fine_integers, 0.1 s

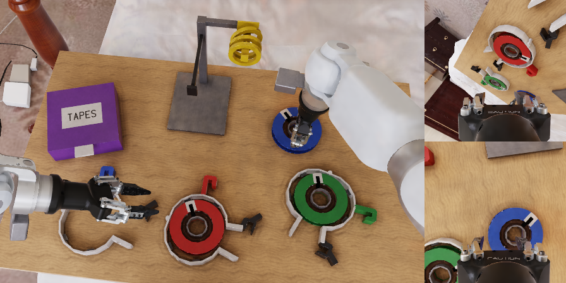R 648 -155 158, 6 5 -100, 99 -12 5, 63. L 382 130 288, 24 -82 -53, 73 50 -46, 59. Camera 151 -32 1072, 44 7 -90, 17 -99 0
64836,-15489,15775,23427,20845,1234,6324,38228,12995,28842,8251,21760,-10386,5894

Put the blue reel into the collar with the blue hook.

65003,-15956,15179,23348,20943,452,6431,37993,12489,29213,7994,21599,-10931,5980
